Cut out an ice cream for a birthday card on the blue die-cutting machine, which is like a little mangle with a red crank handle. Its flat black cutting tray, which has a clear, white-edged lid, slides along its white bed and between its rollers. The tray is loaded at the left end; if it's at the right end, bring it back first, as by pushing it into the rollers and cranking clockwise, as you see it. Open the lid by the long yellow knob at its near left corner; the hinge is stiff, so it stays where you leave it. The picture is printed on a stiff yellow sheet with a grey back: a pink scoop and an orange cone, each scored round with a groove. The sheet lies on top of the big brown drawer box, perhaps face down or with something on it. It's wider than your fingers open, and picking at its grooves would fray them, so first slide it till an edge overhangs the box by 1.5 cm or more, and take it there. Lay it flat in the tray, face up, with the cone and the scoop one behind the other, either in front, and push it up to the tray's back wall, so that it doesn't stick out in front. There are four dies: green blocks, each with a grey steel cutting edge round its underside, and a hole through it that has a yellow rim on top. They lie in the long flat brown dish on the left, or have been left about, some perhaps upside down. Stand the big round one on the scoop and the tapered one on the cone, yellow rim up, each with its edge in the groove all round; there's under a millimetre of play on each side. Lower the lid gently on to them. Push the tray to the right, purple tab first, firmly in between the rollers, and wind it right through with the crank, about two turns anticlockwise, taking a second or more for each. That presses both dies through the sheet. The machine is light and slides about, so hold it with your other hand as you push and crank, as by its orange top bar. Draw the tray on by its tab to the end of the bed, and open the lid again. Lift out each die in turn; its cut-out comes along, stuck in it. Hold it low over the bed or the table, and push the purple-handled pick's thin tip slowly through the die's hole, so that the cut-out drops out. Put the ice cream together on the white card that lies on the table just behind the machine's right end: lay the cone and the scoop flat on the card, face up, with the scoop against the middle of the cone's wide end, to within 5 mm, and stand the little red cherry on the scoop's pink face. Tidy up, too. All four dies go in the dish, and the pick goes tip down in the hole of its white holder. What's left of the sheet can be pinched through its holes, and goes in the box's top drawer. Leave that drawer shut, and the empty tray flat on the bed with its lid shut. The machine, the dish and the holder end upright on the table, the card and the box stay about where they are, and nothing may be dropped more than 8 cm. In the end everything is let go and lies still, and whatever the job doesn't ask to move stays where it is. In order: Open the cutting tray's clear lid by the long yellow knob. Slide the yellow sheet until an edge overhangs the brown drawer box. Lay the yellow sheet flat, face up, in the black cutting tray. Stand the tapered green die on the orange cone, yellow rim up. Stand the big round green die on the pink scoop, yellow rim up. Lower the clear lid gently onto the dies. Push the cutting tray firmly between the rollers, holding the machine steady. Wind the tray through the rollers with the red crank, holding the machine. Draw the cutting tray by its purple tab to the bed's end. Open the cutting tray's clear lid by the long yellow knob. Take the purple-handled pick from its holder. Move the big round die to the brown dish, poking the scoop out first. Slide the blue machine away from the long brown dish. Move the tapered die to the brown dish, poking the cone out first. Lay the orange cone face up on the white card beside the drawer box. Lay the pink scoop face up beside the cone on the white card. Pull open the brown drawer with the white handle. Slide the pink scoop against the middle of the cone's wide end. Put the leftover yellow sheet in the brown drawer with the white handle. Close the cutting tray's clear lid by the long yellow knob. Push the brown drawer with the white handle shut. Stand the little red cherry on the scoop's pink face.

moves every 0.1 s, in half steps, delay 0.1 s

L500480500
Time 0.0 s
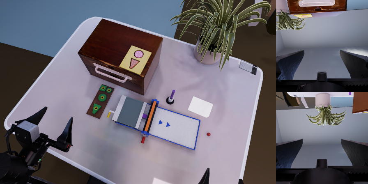C568 R558625239530517594405497531090 L433615284534511594406495534090

L503462499
L504464501
L504484501
hold
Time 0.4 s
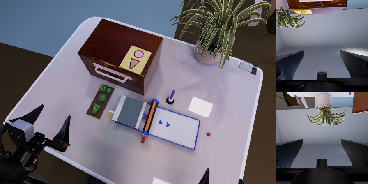C568 R558625239530517594405497531090 L434610284534510593406495535090

hold
hold
hold
L509522508483500503493
L519548515467502506493
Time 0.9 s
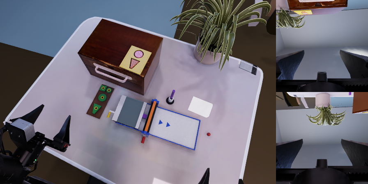C568 R558625239530517594405497531090 L435611284534514593406495535087

L526582522454502510487
L531600526449502511490
L534604528449502511485
L535596531452500511490
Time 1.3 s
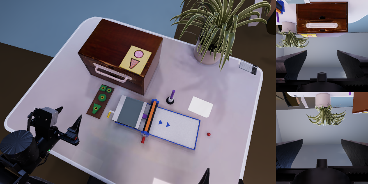C568 R558625239530517594405497531090 L440631288532549581407499537071

L536596532452500511485
L536600529451500512490
L537604528449500514486
L536606525449500514490
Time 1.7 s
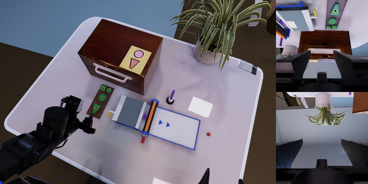C568 R558625239530517594405497531090 L446651294525577559407502536052

L534610521447498517485
L532612517446498519490
L529612515447498522486
L527612511445498523490
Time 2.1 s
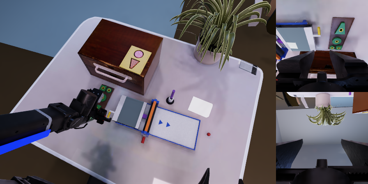C568 R558625239530517594405497531090 L452669299515592535406502535036

L518600502457498521491
L511590495467498516495
L501570488479498510500
L496554488489498505500
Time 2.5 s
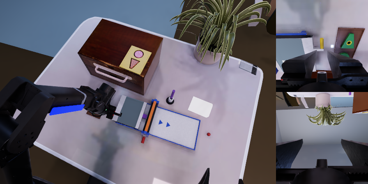C568 R558625239530517594405497531090 L456687302504599512406500534025

L495530489
L499514494
L499506494
L497506493
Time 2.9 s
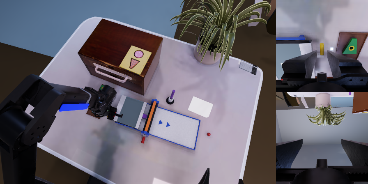C568 R558625239530517594405497531090 L456691301503599510406499533025

L497506493
L498504496
L499502497
hold
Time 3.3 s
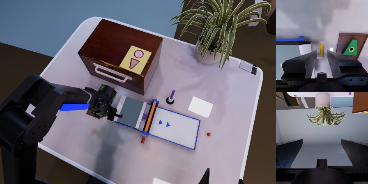C568 R558625239530517594405497531090 L456692300503600509406499533025

hold
L498508499
L496514499
L497516501
L501516503
L501510503
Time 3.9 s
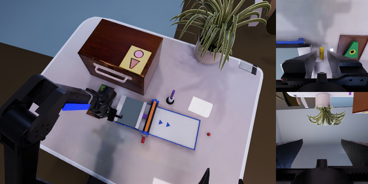C568 R558625239530517594405497531090 L455694300502600508406499533025

L499504504
L501500506501500498475
L501500503500500500475
L501500503500500500488
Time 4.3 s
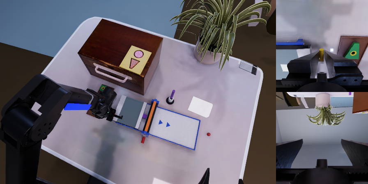C568 R558625239530517594405497531090 L456695300503600508406500533011

L501500503502500501491
L501490503501500498491
L501480503499500497491
L503458499499500494491
L504438501498500492491
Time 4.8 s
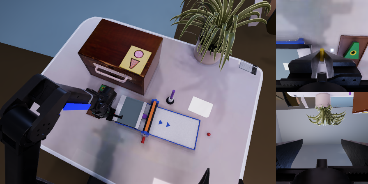C568 R558625239530517594405497531090 L456693300504600508406501533010

L515418496496500488491
L524406492496500485491
L541402487494500484491
L552404484494500484491
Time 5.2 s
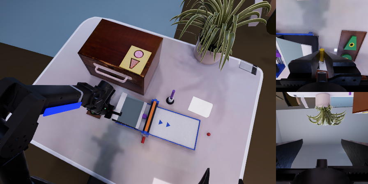C568 R558625239530517594405497531090 L459679299511599505406509533010

L563410478495500482491
L575416476495500482491
L587426472494498481491
L595434468495498479491
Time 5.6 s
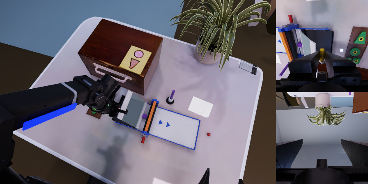C568 R558625239530517594405497531090 L472662294521598502407519532010

L603448466493500478491
L610458463493500478491
L611474464493500478491
L606490466495500479491
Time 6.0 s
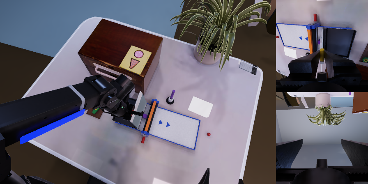C568 R558625239530517594405497531090 L491654288532595498410531531010

L592504471495500482491
L579512476497498486491
L557514483498498492491
L538514490499498494491
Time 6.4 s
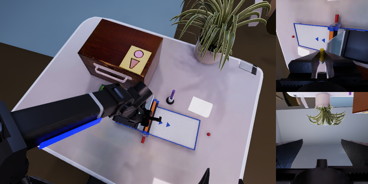C568 R558625239530517594405497531090 L507656282541591495414541530010

L517508497
L504504501
L498502503
L498502503
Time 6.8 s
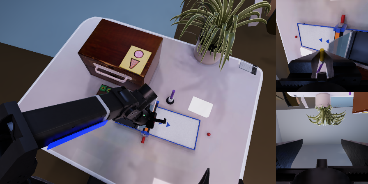C568 R558625239530517594405497531090 L509656281543590495414542529010

L498502503
L498504503
L499502502
L498502503
L498502503
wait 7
L499502502502500501517
L499500502502500501517
L493482503500500500513
L491458499496504495500
L489454502496504495500
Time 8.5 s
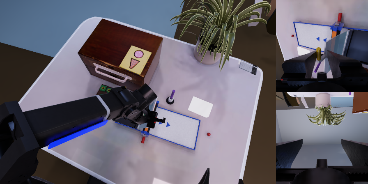C568 R558625239530517594405497531090 L507657283540592497412539529025

L494460505499504494500
L495470528507504497507
L495470550516504498507
L495472557518502498500
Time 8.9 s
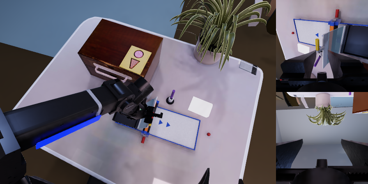C568 R558625239530517594405497531090 L505650290540592502413537531031

L492480562519502501508
L492482565519502501508
L495482567522504500500
L498484545516504498500
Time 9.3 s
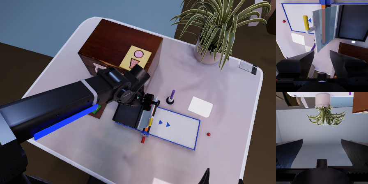C568 R558625239530517594405497531090 L502648302537592514411531534039

L502484547516504498507
L502480557518504498507
L498478571523504499500
L500482550516504498500
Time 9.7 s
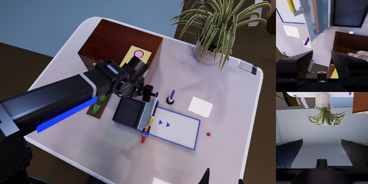C568 R558625239530517594405497531090 L500646313535590525410524537046

L502482550516504498508
L504482558518504498508
L500480570523504499500
L501482552517504497500
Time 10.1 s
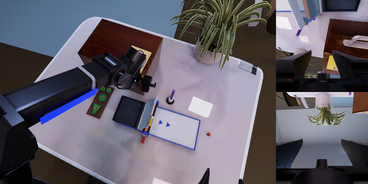C568 R558625239530517594405497531090 L498644325533587536410518539053

L502482550518504498507
L503480560520504499507
L502476572523504499500
L503480553517504497500
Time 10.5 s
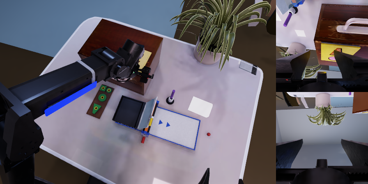C568 R558625239530517594405497531090 L495642338530582548409509541060

L503482553518504498507
L505482557520504499507
L506480559520504499500
L506482541514504497500
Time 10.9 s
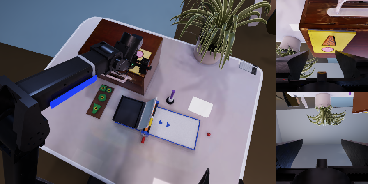C568 R558625239530517594405497531090 L494640348528578557409503541066

L506488533512506496500
L509492530512506496500
L513494521509506497500
L513500513505506496500
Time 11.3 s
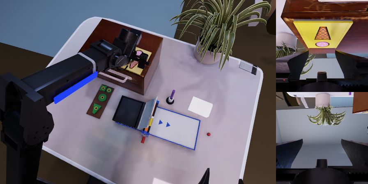C568 R558625239530517594405497531090 L492640355527573562409499541067

L513504509502506494500
L514504505502506494500
L514504500502506494500
L517506497500506493500
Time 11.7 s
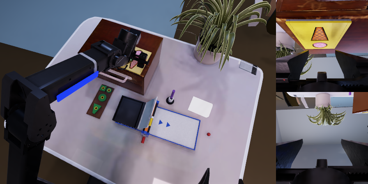C568 R558625239530517594405497531090 L492641357527572564409498541067

L518510495499506494500
L518512495499506494500
L517512497499506494500
L515508496499506494500
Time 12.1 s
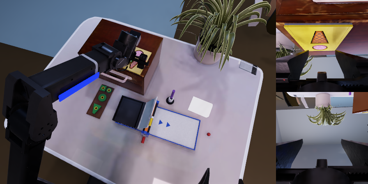C568 R558625239530517594405497531090 L492643357527572564409498541067

L515502496499506494500
L518496495500506493500
L518496495500506493500
L518496495499506494500
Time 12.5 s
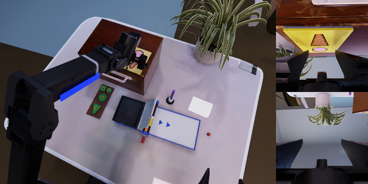C568 R558625239530517594405497531090 L492645357527572564409498541067

L518494495499506494500
L512494496501504496500
L507498497
L503498499
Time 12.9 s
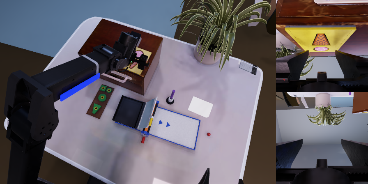C568 R558625239530517594405497531090 L493645357529572563409499542067

L503496499
L503496499
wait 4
L499508502500504500500
L498520503500508500500
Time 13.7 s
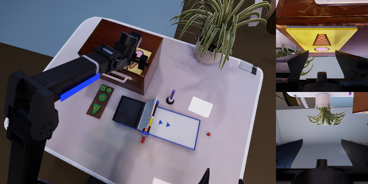C568 R558625239530517594405497531090 L493645357530572563409500543067

L498524503500508500500
L496526502
L492538494495500504500
L488548485488500507500
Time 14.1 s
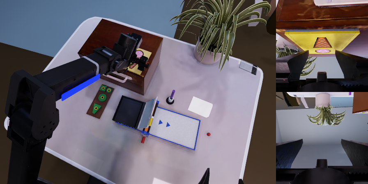C568 R558625239530517594405497531090 L494647357533571563411501546067

L489540488488500507500
L489538488489500505500
L485540475488500507500
L480542462488498507500
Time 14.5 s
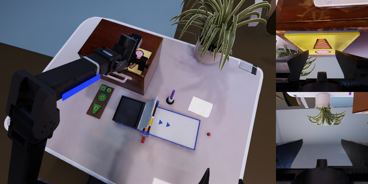C568 R558625239530517594405497531090 L494647357533570563411500546067

L475542454487498508500
L471540454487496508500
L479540464486496507500
L480540465486496507500
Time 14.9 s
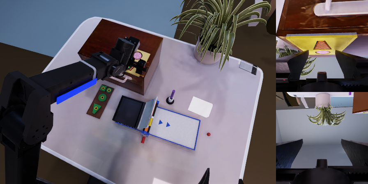C568 R558625239530517594405497531090 L491647353532570564411500545067

L479540464487496508500
L478540461487496508500
L483540469486498507500
L481538470486498507500
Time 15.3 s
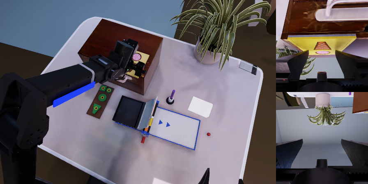C568 R558625239530517594405497531090 L490647351531570565410500543067

L481540468486498507500
L480540465487498508500
L480538465487498508500
L484538470486498507500
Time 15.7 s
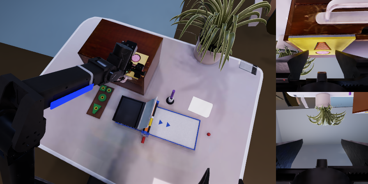C568 R558625239530517594405497531090 L489647348531570565410500543067

L485538475486500507500
L487538477487500508500
L487538477487500508500
L487538477487500508500
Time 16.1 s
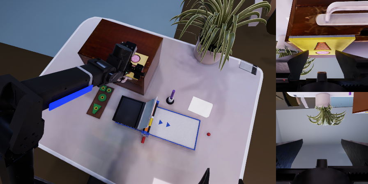C568 R558625239530517594405497531090 L489647348530570565409500542067

L486538478486500507500
L487536479488500507500
L487536479487500508500
L489534480488500507500
L489534480488500507500
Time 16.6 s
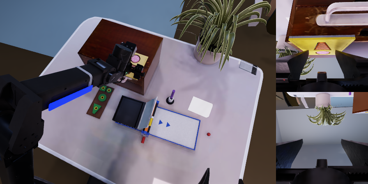C568 R558625239530517594405497531090 L489647348530570565409500542067

L494504491493500503500
L498474499497500501500
L496466495
L497456498
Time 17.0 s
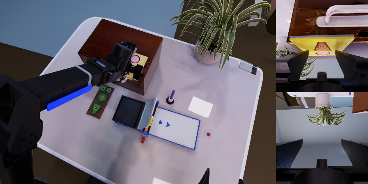C568 R558625239530517594405497531090 L487647345529574561409500542067

L491444496509480470491
L486434493512460443491
L484442492513452424486
L484450492513452417490
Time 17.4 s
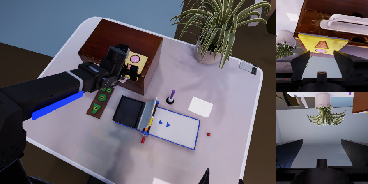C568 R558625239530517594405497531090 L484642339533567566406522525054

L479464488511452409487
L477472484511452399491
L475476483511454391488
L476476486512454390492
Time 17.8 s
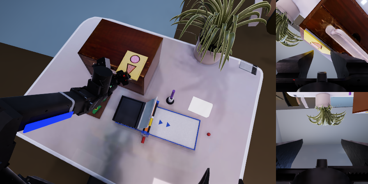C568 R558625239530517594405497531090 L478645332542547578428569497038

L474496482509460390500
L466512479508468392500
L479500485510480417500
L490476500512488443500
